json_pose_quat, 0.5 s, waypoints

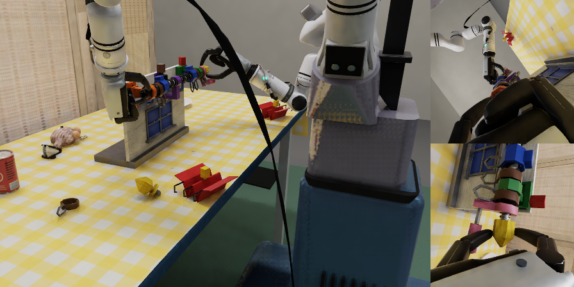R 431 -177 192, 73 51 -46, 45 15 88, 27, tips -7 75 133, -6 125 140, -14 89 85, -32 88 81, -51 93 79. L 423 165 194, -20 -97 -15, 58 1 -81, 22, tips 13 73 133, 16 119 139, 20 86 84, 37 87 77, 55 94 72. Camera -49 878 391, 36 -86 -35, -92 -39 0
{"right": {"position": [0.431, -0.177, 0.192], "rotation": [0.207, 0.442, 0.730, 0.478], "gripper": 0.027, "thumb": [-0.007, 0.075, 0.133], "index": [-0.006, 0.125, 0.140], "middle": [-0.014, 0.089, 0.085], "ring": [-0.032, 0.088, 0.081], "little": [-0.051, 0.093, 0.079]}, "left": {"position": [0.423, 0.165, 0.194], "rotation": [0.129, 0.299, 0.697, -0.639], "gripper": 0.022, "thumb": [0.013, 0.073, 0.133], "index": [0.016, 0.119, 0.139], "middle": [0.020, 0.086, 0.084], "ring": [0.037, 0.087, 0.077], "little": [0.055, 0.094, 0.072]}}

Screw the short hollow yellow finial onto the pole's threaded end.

{"right": {"position": [0.430, -0.176, 0.193], "rotation": [0.171, 0.463, 0.740, 0.457], "gripper": 0.000}, "left": {"rotation": [0.129, 0.298, 0.698, -0.638], "gripper": 0.003, "little": [0.056, 0.094, 0.073]}}
